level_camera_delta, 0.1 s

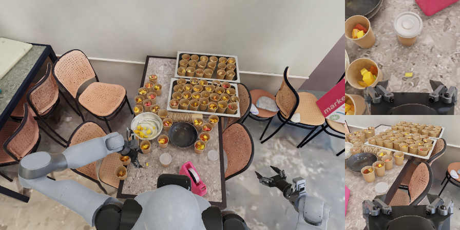R 486 1037 369, -24 60 76, 95 -1 31, 90. L -158 1226 487, 39 92 3, 8 0 -100, 90. Camera 1298, 2 83 56, 100 -2 0

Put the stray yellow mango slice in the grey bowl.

L501510498500504504500
